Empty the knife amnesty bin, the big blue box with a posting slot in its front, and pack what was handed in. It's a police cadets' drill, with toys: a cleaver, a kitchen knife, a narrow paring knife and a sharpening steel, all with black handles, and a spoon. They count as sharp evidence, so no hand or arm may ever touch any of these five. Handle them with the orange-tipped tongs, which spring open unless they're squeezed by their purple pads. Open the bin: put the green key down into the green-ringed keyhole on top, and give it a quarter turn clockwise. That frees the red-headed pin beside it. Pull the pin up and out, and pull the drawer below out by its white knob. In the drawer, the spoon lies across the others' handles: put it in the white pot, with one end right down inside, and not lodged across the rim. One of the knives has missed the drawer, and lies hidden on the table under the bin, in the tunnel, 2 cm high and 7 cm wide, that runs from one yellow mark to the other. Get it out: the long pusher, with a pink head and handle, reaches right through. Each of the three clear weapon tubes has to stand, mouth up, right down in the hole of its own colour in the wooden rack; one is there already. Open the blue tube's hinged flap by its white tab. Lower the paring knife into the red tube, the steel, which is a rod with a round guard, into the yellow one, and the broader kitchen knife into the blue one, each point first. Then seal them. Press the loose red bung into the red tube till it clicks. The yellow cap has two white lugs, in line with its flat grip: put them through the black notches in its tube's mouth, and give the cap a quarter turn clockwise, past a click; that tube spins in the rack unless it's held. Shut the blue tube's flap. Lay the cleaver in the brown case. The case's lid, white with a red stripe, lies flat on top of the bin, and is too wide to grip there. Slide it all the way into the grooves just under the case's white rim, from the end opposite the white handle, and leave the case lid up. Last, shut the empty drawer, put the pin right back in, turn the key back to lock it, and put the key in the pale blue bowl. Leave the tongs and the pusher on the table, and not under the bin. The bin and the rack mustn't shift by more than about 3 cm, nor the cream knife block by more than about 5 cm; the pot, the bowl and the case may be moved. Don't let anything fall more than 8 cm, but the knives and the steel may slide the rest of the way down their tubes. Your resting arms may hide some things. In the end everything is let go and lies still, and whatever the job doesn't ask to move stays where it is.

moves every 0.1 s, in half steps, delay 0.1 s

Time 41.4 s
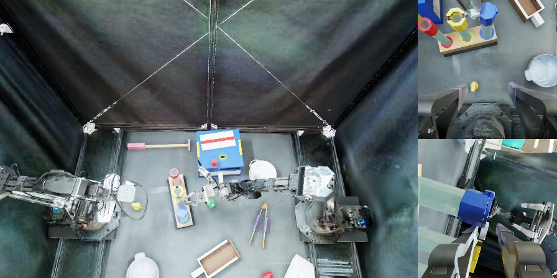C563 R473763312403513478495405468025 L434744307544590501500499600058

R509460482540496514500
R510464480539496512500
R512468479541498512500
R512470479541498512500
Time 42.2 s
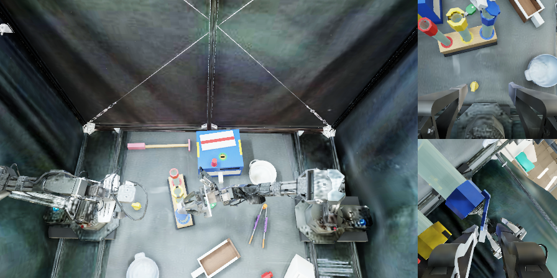C563 R474757305403511480508433426025 L434744307544590501500499600058

R514480473538496511500
R514482473538496511500
R514484473539496512500
R514488473538496511500
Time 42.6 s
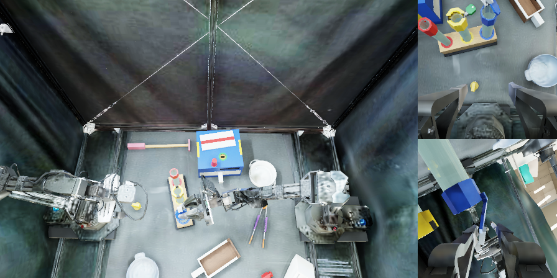C563 R475755300403511480514459410025 L434744307544590501500499600058

R515492475538498511500
R514494473538498511500
R514496473538496511500
R513498476538496511500
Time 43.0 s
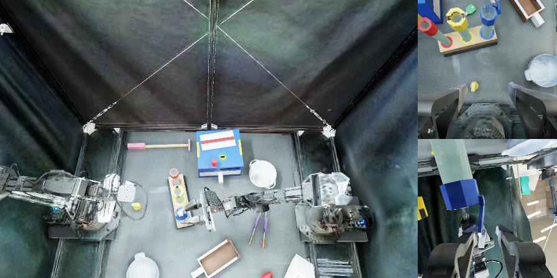C563 R476756296402510480518485403025 L434744307544590501500499600058

R514500478538496511500
R514502478536496511500
R513504481533498509500
R512504483528498509500
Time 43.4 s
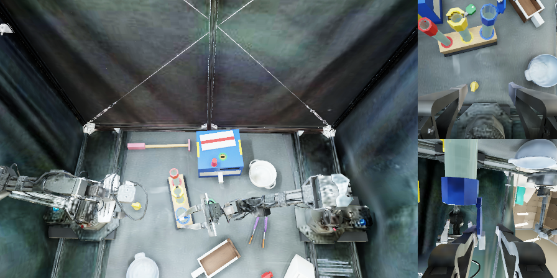C563 R477757293402509480521510403025 L434744307544590501500499600058

R509504487520498506500
R508504489515498504500
R523506498507500501500
R538506502
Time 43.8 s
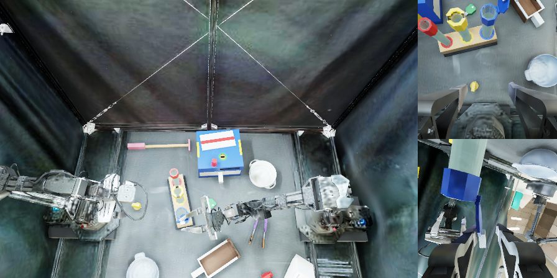C563 R477758291402508480521527406025 L434744307544590501500499600058

R533498504
R532488507
R532490507
R531490510
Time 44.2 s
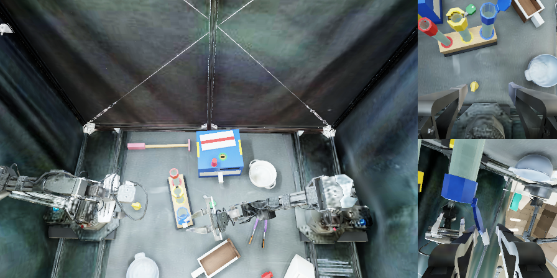C563 R482759290402509480522528407025 L434744307544590501500499600058

R528490513
R524490513
R522494514
R522494514
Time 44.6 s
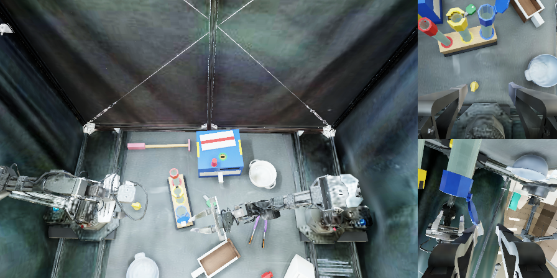C563 R486759290403508479523529407025 L434744307544590501500499600058

R523492516
R520492515
R513494514
R510496511
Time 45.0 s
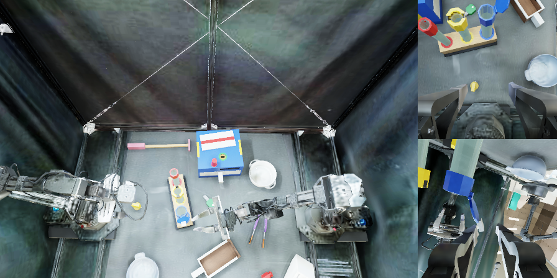C563 R488758291403508479523529407025 L434744307544590501500499600058

R508496512
R508496512
R506494513
R504498509
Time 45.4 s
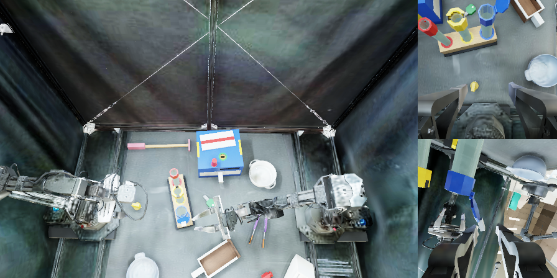C563 R489758291403508479522529407025 L434744307544590501500499600058

R503496505
hold
hold
hold
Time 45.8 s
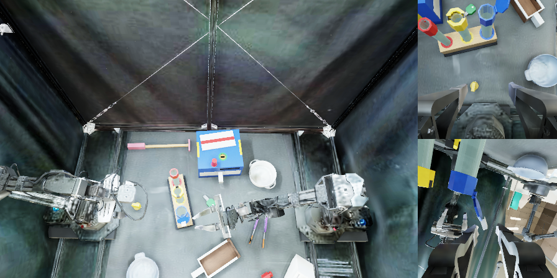C563 R489758292402508480522528406025 L434744307544590501500499600058

hold
R503512507496508497532
R507520514494514496532
R513538523490526494519
R516550525488534493500
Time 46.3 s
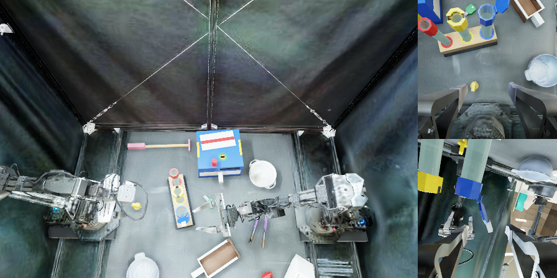C563 R490759296401508487515525404055 L434744307544590501500499600058

R521566530483542488500
R524580537482548484500
R527586543479552483500
R530590544479554483500
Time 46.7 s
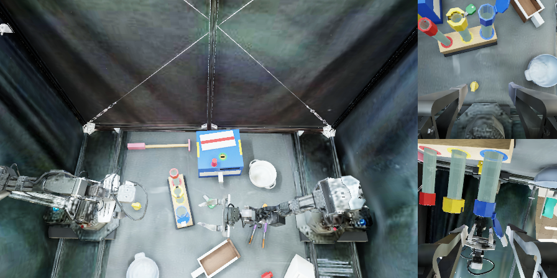C563 R493768303402513513489514402056 L434744307544590501500499600058

R530590545481556483500
R530590545481556483500
R527582543482554484500
R524580542482552486500
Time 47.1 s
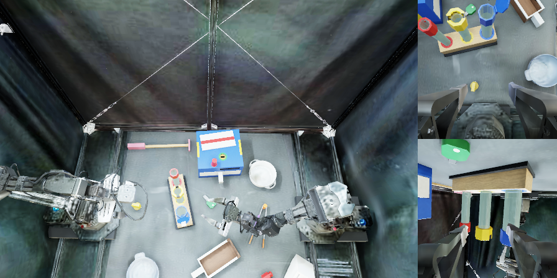C563 R499782314413525543456504410056 L434744307544590501500499600058

R520570537483546488500
R516564530486540489500
R512552521489532490500
R510544515491526491500
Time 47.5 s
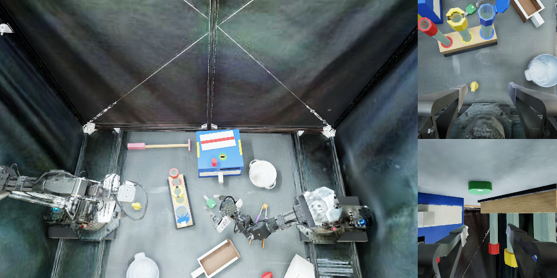C563 R504793322431536563432498427056 L434744307544590501500499600058

R505532506495516494500
R501526502497510495500
R498518496
R495510494
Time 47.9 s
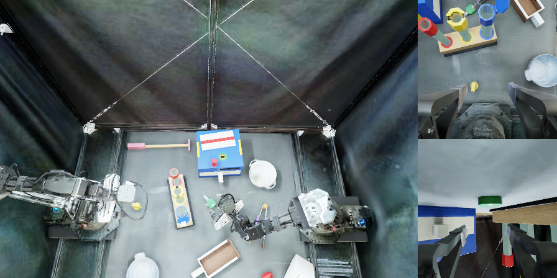C563 R506798325440541569423497436056 L434744307544590501500499600058

R494508492
R491506491
R494508492
R493506490
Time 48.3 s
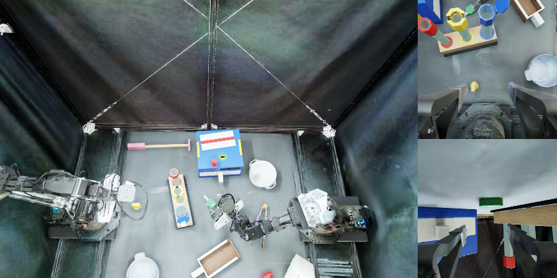C563 R506798326441541570423497436056 L434744307544590501500499600058

R494504492
R497502493
R497502495
R498500496
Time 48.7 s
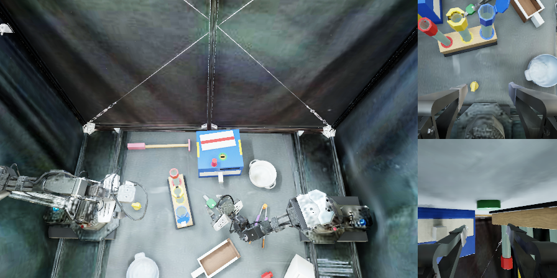C563 R505799325441541569424499435056 L434744307544590501500499600058

hold
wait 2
R500512500
R500526500
R500530500
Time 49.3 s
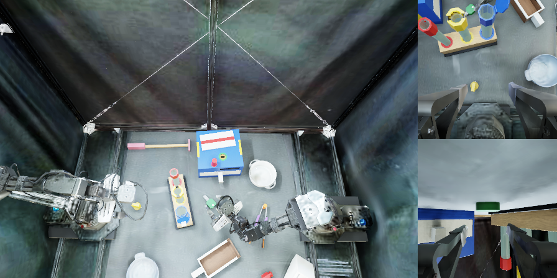C563 R505800324440541569424499435056 L434744307544590501500499600058

R499522498
R500518500
R500516500
R500518500
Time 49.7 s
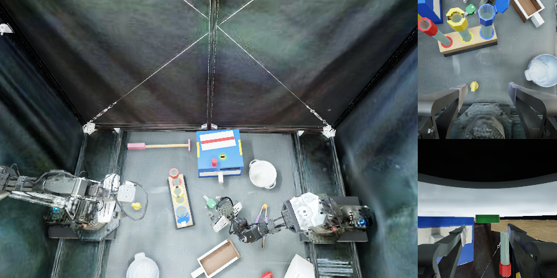C563 R505804324440541569424500435056 L434744307544590501500499600058

R500518500
R500518500
R502512499
R502506499
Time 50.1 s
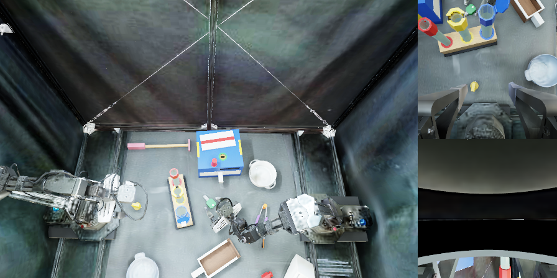C563 R505807324440541569424499435056 L434744307544590501500499600058

R503508501
R503506501
R504506500
R504506500
R504506500
R504506500
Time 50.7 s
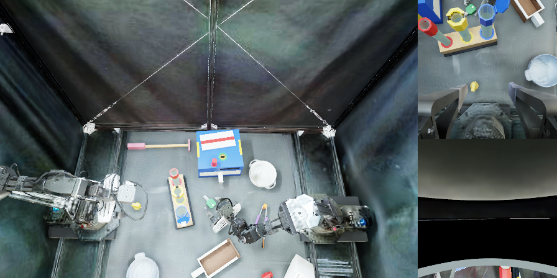C563 R504807324440540569424499435056 L434744307544590501500499600058

R504506500
R503504501499502498460
R503504501499500498460
R504504505499502498460
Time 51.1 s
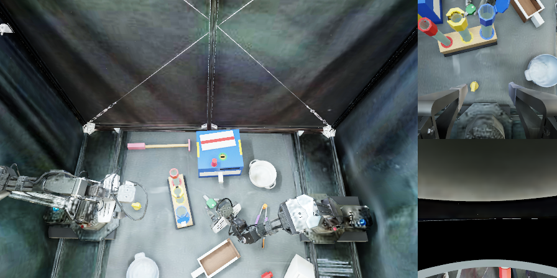C563 R504807324440540569424498435038 L434744307544590501500499600058

R504504505499502498468
R504504505499502498468
R504504505499502498468
R504478505
R502450504498500501490
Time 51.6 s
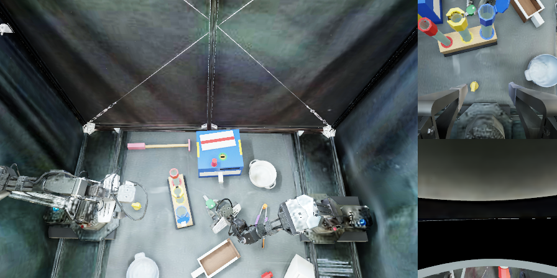C563 R504807323440541569424498435034 L434744307544590501500499600058

R512426506486498507490
R520406504473494513490
R528392509459492522490
R533382513449494529490
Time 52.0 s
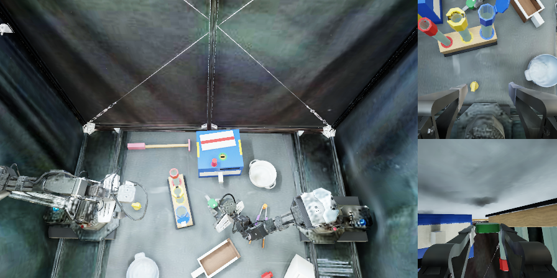C563 R507797322437547561427489433034 L434744307544590501500499600058

R531368523446494535490
R528360531446496536490
R525356548449500537490
R524354560454502538490
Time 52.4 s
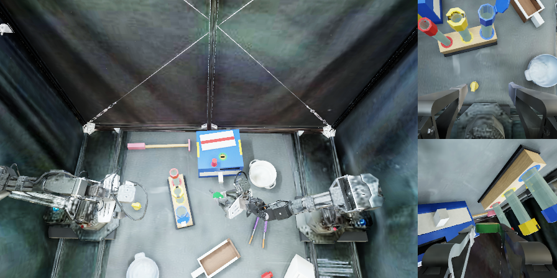C563 R512775325425551542434453441034 L434744307544590501500499600058

R523360580458504533490
R523368595462506527490
R516388608463506515490
R512406609463506506490
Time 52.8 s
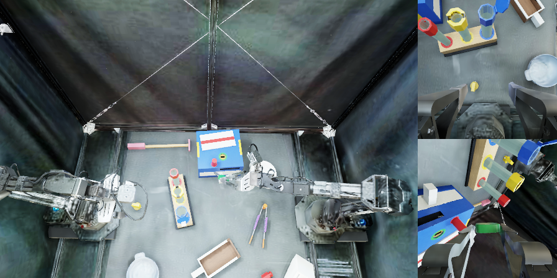C563 R516754338418549530443428461034 L434744307544590501500499600058

R511440599463500491490
R508466587460496481490
R503494567458490471490
R502508555455488466490
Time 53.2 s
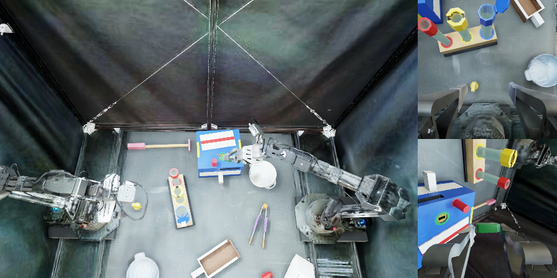C563 R518746352421558518439423480034 L434744307544590501500499600058

R503514539457486461490
R506518531458484458490
R507518523462484456490
R509518520464484453490
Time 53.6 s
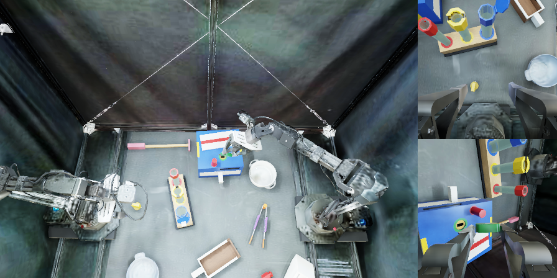C563 R519752358438578491422437496034 L434744307544590501500499600058

R509514520469486453490
R509508520473486453490
R505506524479488450490
R500504524483488450490
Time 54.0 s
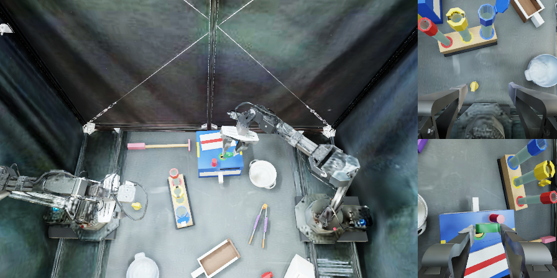C563 R522759361470589465405468500034 L434744307544590501500499600058

R490500525491488453490
R482498526497490457490
R478504524502492472490
R479508521506496484490
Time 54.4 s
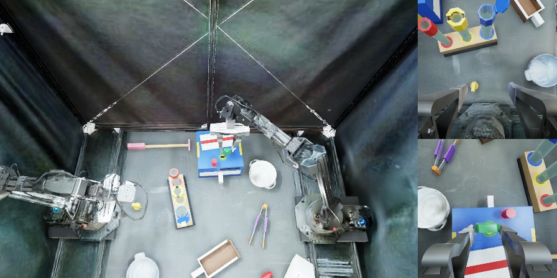C563 R521763365500590457400498496034 L434744307544590501500499600058

R485512514506498495490
R492516511
R494502505504500505490
R498494501
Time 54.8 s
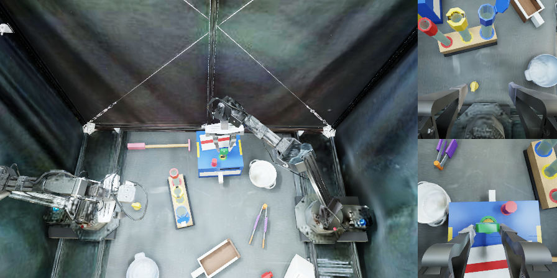C563 R519768367506591459400505495034 L434744307544590501500499600058

R500490500
R500486500
R500484500
R500484500
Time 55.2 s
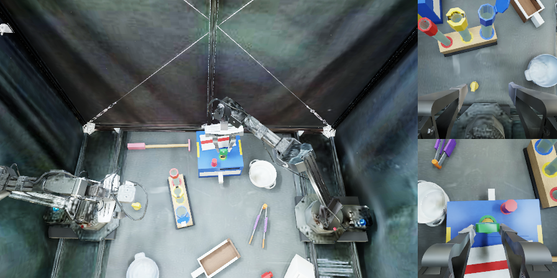C563 R519769367506591459400505496034 L434744307544590501500499600058

R500484500
R500484500
R500484500
R500486500
R500492500
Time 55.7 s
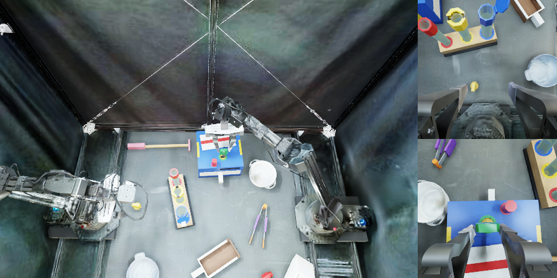C563 R519768367506591459400504495034 L434744307544590501500499600058

R498494501
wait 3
R498504501
R500510500
R499512498
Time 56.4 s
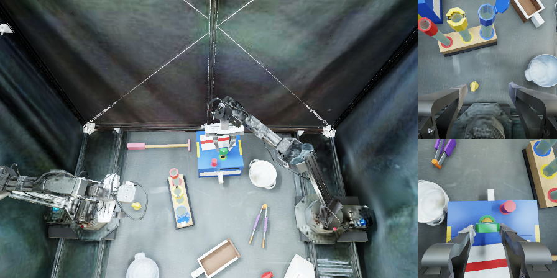C563 R518767367505591460400503495034 L434744307544590501500499600058

R502508499
R504506498
R504506498
R504504498
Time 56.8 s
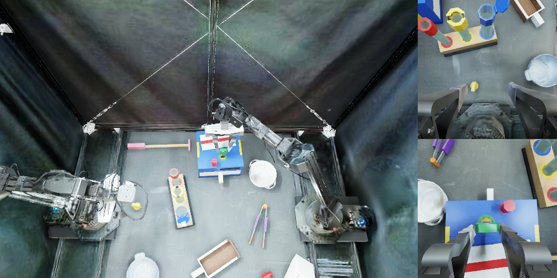C563 R518768367504591460400502495034 L434744307544590501500499600058

R504504498
R502504499
hold
hold
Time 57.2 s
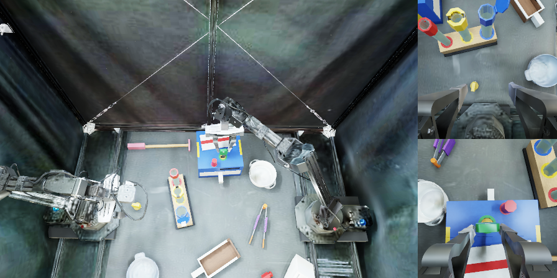C563 R519768367505591460400503495034 L434744307544590501500499600058

hold
R499508498
R499514498
R500512500
R499512498
R498518501
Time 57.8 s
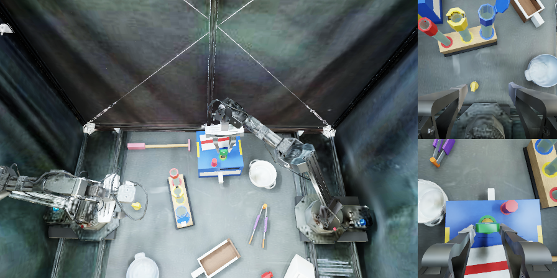C563 R519770367505591460400503495034 L434744307544590501500499600058

R500520500
R498524501
R498528501
R498530501
